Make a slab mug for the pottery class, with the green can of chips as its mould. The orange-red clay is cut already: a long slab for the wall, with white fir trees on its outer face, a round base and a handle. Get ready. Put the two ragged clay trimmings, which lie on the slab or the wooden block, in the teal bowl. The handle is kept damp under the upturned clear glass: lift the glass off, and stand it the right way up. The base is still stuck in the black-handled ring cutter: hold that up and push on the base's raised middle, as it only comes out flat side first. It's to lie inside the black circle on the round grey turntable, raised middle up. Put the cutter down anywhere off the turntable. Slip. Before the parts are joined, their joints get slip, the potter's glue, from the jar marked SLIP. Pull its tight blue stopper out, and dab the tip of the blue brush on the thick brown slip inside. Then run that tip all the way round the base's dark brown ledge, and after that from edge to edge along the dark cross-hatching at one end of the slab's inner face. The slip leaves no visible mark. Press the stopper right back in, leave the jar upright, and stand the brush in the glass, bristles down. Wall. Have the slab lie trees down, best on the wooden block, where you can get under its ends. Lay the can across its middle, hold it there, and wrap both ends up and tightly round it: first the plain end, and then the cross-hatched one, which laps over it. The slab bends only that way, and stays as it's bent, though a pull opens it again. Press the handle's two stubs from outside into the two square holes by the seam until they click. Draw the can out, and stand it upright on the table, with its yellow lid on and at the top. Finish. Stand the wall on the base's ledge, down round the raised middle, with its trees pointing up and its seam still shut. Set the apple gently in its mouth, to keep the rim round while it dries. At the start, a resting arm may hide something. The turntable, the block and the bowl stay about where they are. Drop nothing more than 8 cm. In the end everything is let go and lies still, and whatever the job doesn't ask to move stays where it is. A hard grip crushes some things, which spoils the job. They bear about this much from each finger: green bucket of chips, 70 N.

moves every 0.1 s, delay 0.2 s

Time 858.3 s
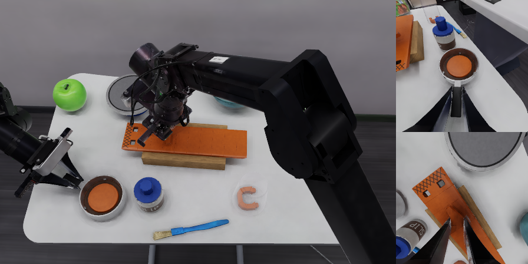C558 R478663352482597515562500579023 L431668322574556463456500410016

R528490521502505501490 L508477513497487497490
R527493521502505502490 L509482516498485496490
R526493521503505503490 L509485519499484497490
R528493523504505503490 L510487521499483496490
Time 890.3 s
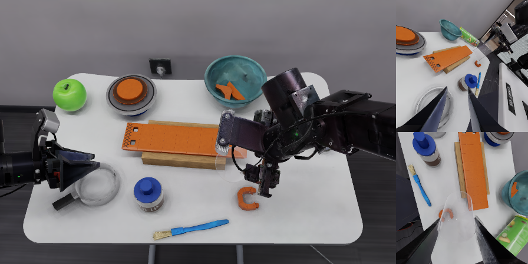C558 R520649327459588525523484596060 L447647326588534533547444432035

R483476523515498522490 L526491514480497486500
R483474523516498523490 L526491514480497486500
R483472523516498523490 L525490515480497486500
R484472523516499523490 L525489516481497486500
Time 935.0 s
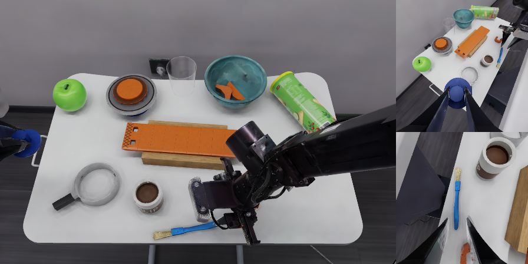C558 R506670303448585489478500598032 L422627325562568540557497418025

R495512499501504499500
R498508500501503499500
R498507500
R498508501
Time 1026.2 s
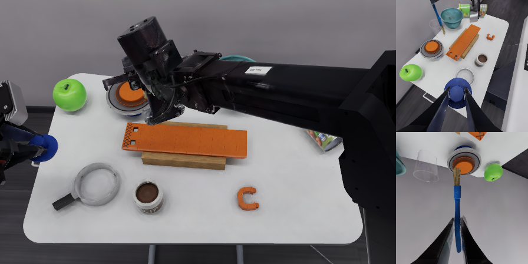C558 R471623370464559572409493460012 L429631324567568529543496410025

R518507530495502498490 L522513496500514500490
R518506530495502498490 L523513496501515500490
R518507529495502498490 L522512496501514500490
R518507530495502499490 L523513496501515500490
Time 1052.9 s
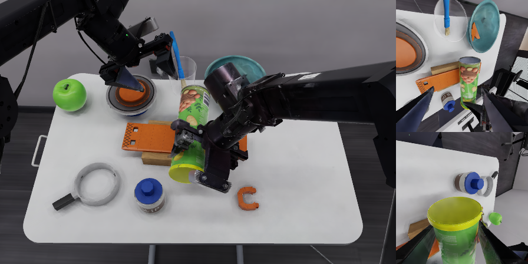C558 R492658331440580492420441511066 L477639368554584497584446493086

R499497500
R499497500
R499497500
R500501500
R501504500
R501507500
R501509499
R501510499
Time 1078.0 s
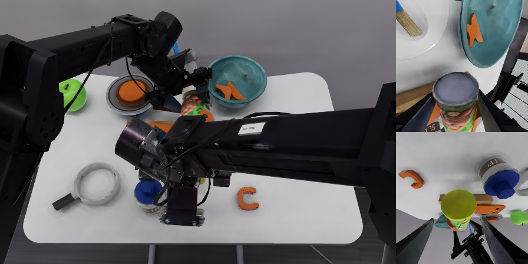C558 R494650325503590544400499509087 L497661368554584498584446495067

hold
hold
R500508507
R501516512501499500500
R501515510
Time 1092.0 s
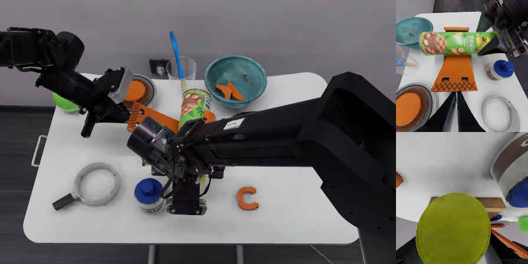C558 R495662334503588547400500507067 L461652351575564484484495401000

L525470501502504494500
L526472500502504494500
L526473500502504495500
L527475500502504495500
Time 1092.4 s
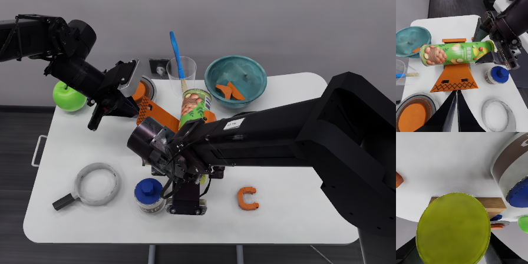C558 R495662334503588547400500507067 L467646350573566480478495402000

L528476500501505495500
R499500498 L528479500501505494500
R499500498 L528482499501505494500
R499501499 L529484498501506495500
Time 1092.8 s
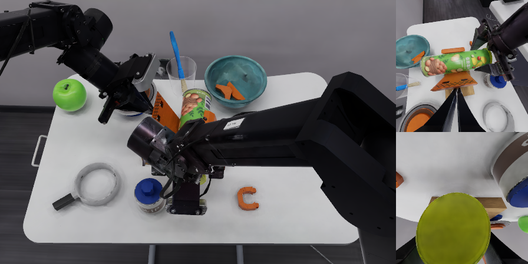C558 R495662334504588547400500507067 L473642350570568477472495404000

R498500499 L531486498502507495500
R497500499 L531488498503508494500
R497500498 L530489498503509494500
R497500498 L527491498503509494500
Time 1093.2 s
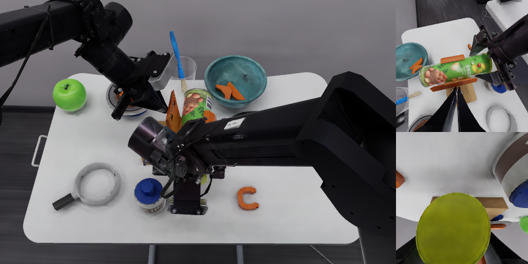C558 R495662334504588547400501508067 L481641349566570472465496406000

R497500498 L526492498504509493500
R497500499 L524493498504509493500
R497500499 L523494498504509493500
R497500498 L521495498504508493500
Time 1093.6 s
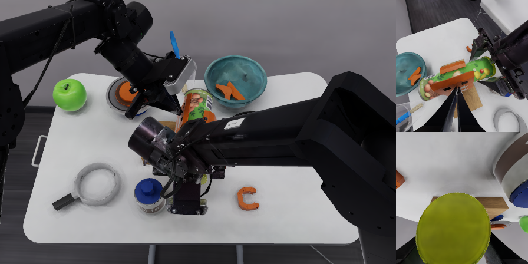C558 R495662334504588547400501508067 L487642349563571467455498411000

R496500498 L521496499504508493500
R497500498 L520497499503506494500
R497500498 L519498499502504494500
R496500498 L516495499501502494500
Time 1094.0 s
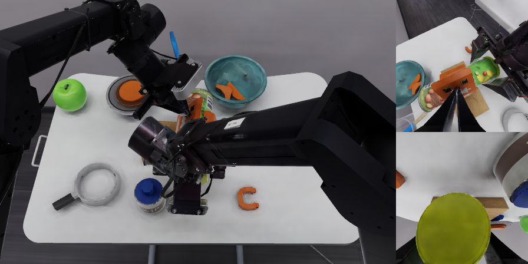C558 R495662334505588547400501508067 L491644348560572464447502415000

R496500499 L515495499500501493500
R497500499 L515494499500501493500
R497500499 L515493500500501493500
R496500498 L514492500500500493500
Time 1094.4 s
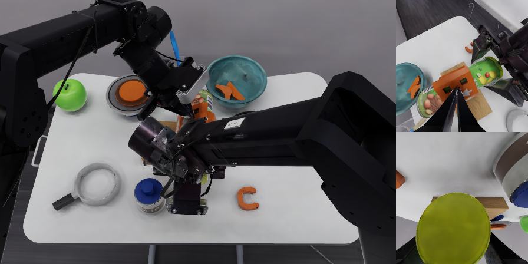C558 R495662334505588547400501508067 L492646348559572464445502416000

R496500498 L512492500500500493500
R497500499 L512492500501500493500
R497500499 L512494500501500493500
R497500499 L512497500501500494500
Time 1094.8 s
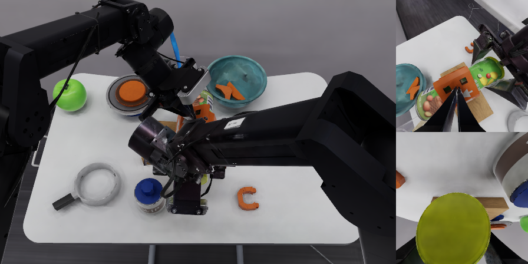C558 R495662334505588547400501508067 L493646348559572463445502417000

R497500499 L512499500500500494500
R496500498 L511501500501501495500
R496500498 L510501501501501495500
R496500499 L510501501501501496500
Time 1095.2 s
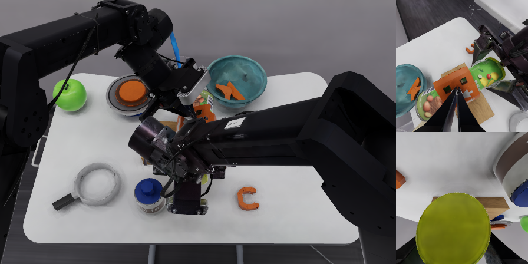C558 R496662334505588547400501509067 L493646348560571463445504416000

R496500499 L509501501501500496500
R496500498 L509501501501500496500
R495501498 L509501501501500497500
R495501499 L508501501
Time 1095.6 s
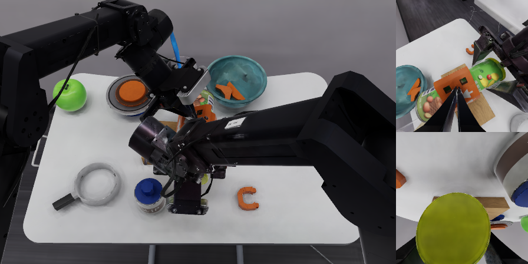C558 R496662334505588547400501509067 L494646348561570463445504416000

R495501498 L507501501
R495500498 L507501501
R495500499 L507504501
R495501498 L507507501
R495501498 L507509501
R494501498499498502490 L506511501
R494501498499498502490 L505514501
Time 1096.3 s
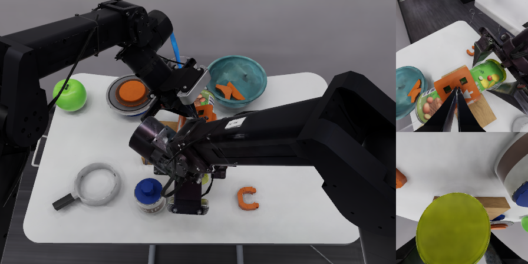C558 R496662334505588547400501509067 L494646348563568463446505416000

R494501498499497502490 L504516502
R493501498499497502490 L504518502503501502500
R493501498499497502490 L502520502503501503500
R493501498499497502490 L502521502503501503500
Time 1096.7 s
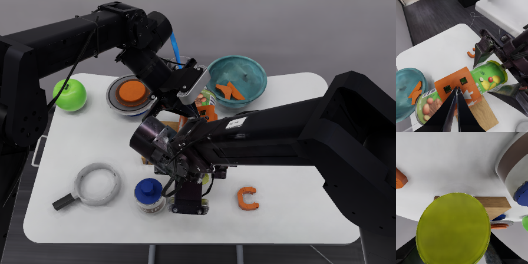C558 R496662334505588547400501510067 L495646348565566463446506416000

R492501498499497502490 L501522502503501504500
R492501498499497502490 L500521502503501505500
R491501498499497502490 L499521502503501506500
R491501498499497503490 L498522502504501507500
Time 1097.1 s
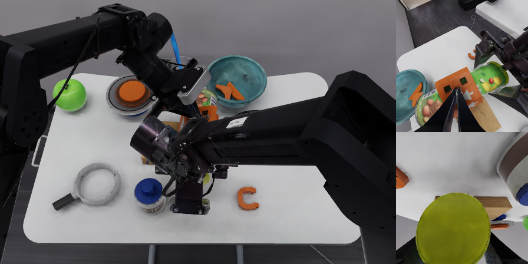C558 R497662334506588547401501510067 L496646348567564463446507416000

R490501498499497503490 L497522502504501507500
R490501498499497503490 L496522503504501507500
R489501499499497503490 L495522503504501508500
R489501498499496503490 L494522503503501508500
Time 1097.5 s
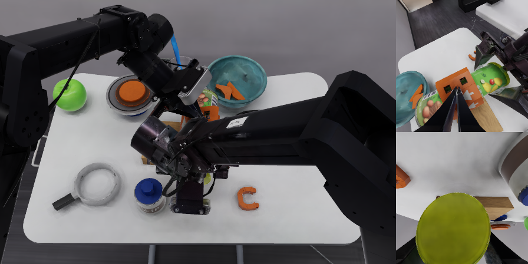C558 R497662334507588547401502510067 L497646348568563462446508416000

R489501498499496503490 L494522503503501508500
R488501498499497504490 L494522503504501508500
R488501498499497504490 L494521503504500508500
R488501498499497504490 L493522503504500509500
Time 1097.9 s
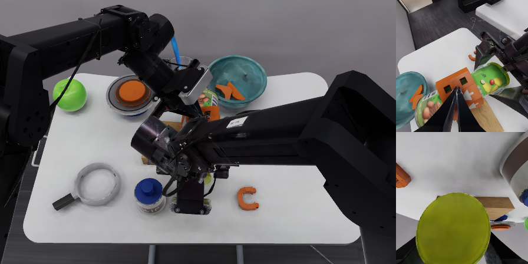C558 R498662334507588547401503510067 L498646348568562462446508416000

R488501498499497504490 L493522503504500509500
R488501498499497504490 L493522503504501509500
R488501498499497504490 L493518503503501509500
R487501498499497504490 L492514503503500509500
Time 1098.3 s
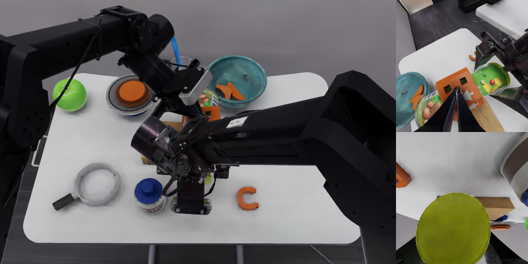C558 R498662334507588547401503510067 L498646348569562462446509416000

R487501498499497504490 L492507503504500509500
R488501498499497504490 L492501503503500509500
R488501498499497504490 L493501503503500508500
R487501498499497505490 L494495502502500504500
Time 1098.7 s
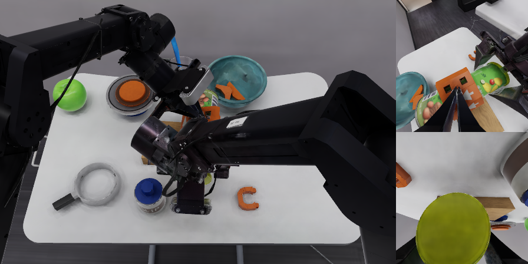C558 R498662334508588547401503510067 L497646348567565462445508417000

R486501498499498505490 L497490502
R486501498499498505490 L498487502
R486501499499498505490 L501483503
R486501499499498505490 L504481503501499495500
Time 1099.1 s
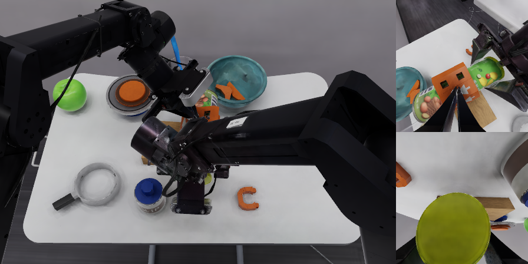C558 R498662334508588547400504509067 L494647347560571463444504417000

R485501499499498505490 L505480503501499494500
R485501498499498505490 L505479502501499494500
R485501498499498505490 L505477502501500494500
R485501498499498505490 L506479503501500494500
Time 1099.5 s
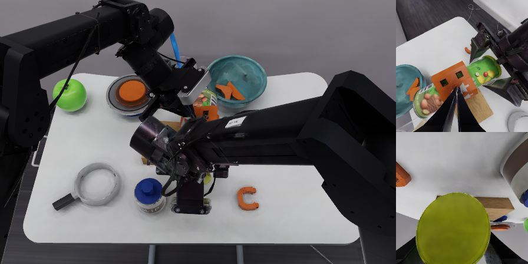C558 R497662335508588547400504509067 L493646348559572463444502417000

R486501498499498505490 L506482503501500494500
R488501498499498505490 L506486502501499494500
R490500498499499504490 L507487502501499494500
R493500499 L507487502501499494500
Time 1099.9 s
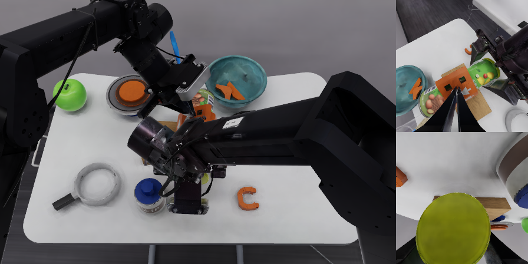C558 R496662335506588547400502508067 L493643348559572463444503417000

R496499499 L507485503501499494500
R496499499 L507485503501499494500
R496499499 L507485503501499494500
R496499499 L507485503501499494500
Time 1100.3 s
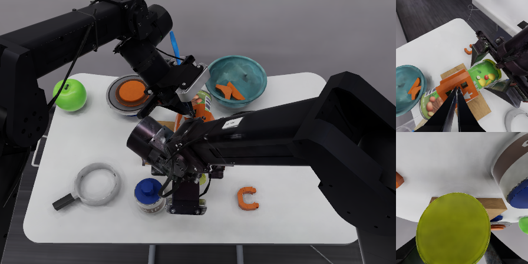C558 R495662334504589546400501507067 L493644348559572462444502417000

R496499500 L507485503501499494500
R496500500 L507486503501499494500
R496500500 L507486502501499494500
R496499500 L507486502501499494500
R496499499 L507486502501499494500
R496499499 L507485503501499494500
R496499500 L507485503501499494500
R497500500 L507485503501499494500
R496499500 L507485503501499494500
R496499500 L507485503501499494500
R497499500 L507487502501500494500
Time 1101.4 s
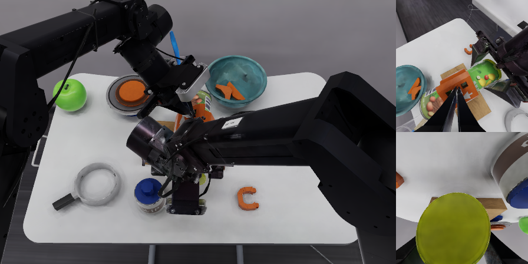C558 R495662334504589546400501508067 L493643348559572463444502417000

R497499500 L507489501500500494500
R496499500 L507489501500500494500
R496500500 L506490500500500495500
R497499500 L506490500500500495500
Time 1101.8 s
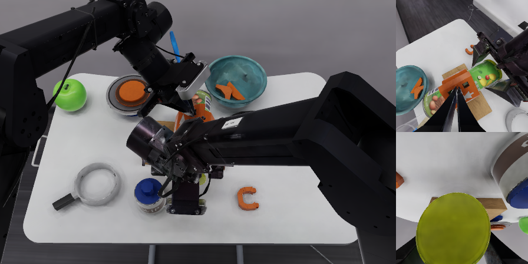C558 R495662334504589546400501508067 L493643348559571463444503417000

R497499500 L506490501500500495500
R496499500 L506490500500500495500
R496499500 L506491500500500495500
R496499500 L505491500500500495500
R497499500 L505491500500500495500
R497499500 L505491500500499495500
R497500500 L506492500500499495500
R496499500 L506492500500500495500
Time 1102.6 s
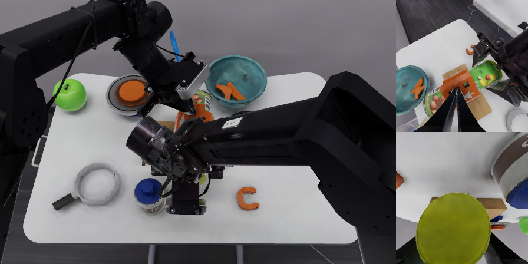C558 R495662334504589546400501508067 L493642348560571463444504417000

R496499500 L507494500500500495500
R497499500 L506496500500500495500
R497500500 L506498500500500495500
R497499500 L506499500500500495500
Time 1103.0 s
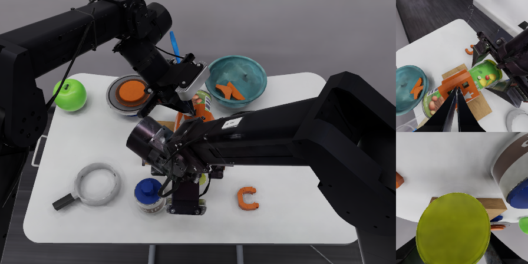C558 R495662334504589546400501508067 L493643348560571463444504417000

R496499500 L506499501500500495500
R497499500 L506500501500500495500
R497499500 L506501501500500495500
R497499500 L505502500500500495500
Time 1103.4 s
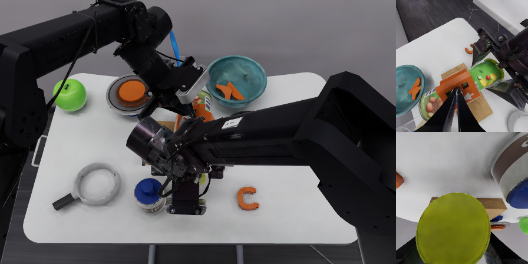C558 R495662334504589546400501508067 L493645348560571463444504417000

R497499500 L504504501500500497500
R497500500 L503506501
R497500500 L502507501
R497500500 L502509501
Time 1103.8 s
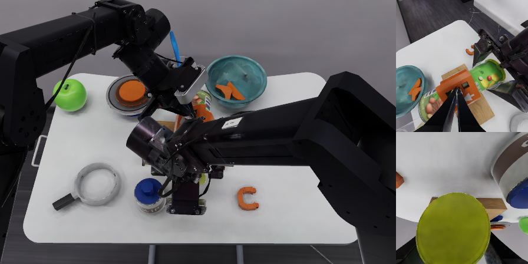C558 R495662334504589546400501508067 L493645348562569463445505417000

R497499500 L501511501
R497499500 L500512501
R497500500 L499512501
R497500500 L498513501
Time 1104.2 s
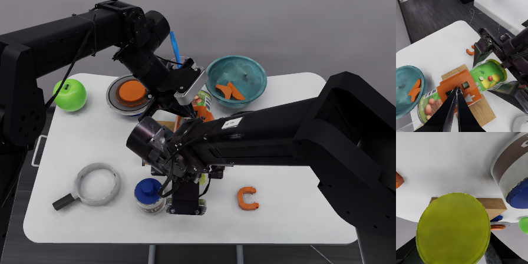C558 R495662334504589546400501508067 L493646348563568463445506416000

R497499500 L498513501
R497499500 L498512501
R497500500 L498511501
R497500500 L498511501
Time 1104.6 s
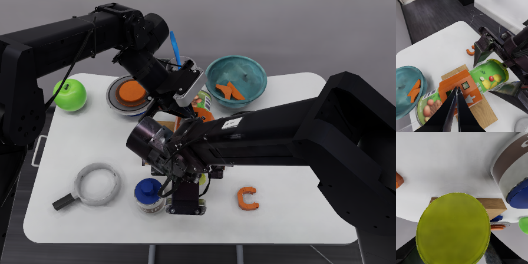C558 R495662334504589546400501508067 L493647348564567463445507416000

R497499500 L498511502
R497499500 L498511501
R497500500 L498511501
R497500500 L498511501
R497499500 L498511501
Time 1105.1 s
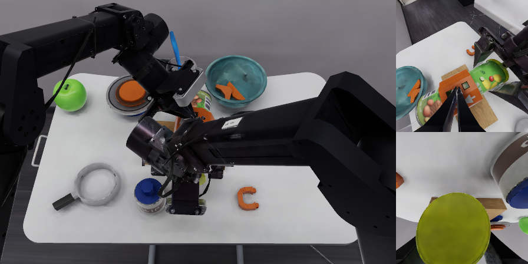C558 R495662334504589546400501508067 L493647348565567463445506416000

R497500500 L498511501
R497500500 L498511501
R497499500 L498511501
R497499500 L498511502
R497500500 L498511501
R497500500 L498511501502500503500
R497500500 L498511501502500503500
R497500500 L498511502502500503500
R497499500 L498511502501501503500
R497499500 L498511501501501503500
R497500500 L498511501502500503500
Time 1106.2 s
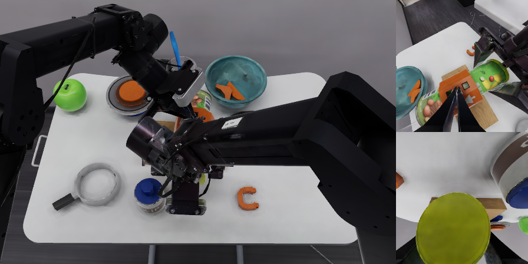C558 R495662334504589546400501508067 L493647348565566463446507416000

R497499500 L498511501502500503500
R497499500 L498511502502501504500
R498500500 L498511502502501504500
R498500500 L498511501501500504500
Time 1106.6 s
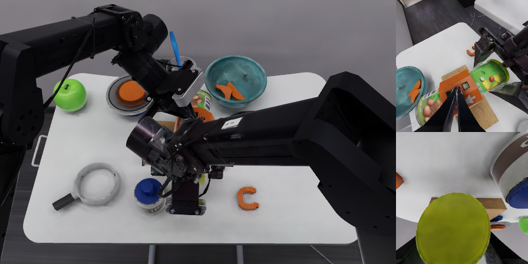C558 R494662334504589546400501508067 L493647348566566463446507416000

R497499500 L498511501502500503500
R497499500 L498511502502500503500
R498499500 L498511502502501504500
R497499500 L498511501502501504500
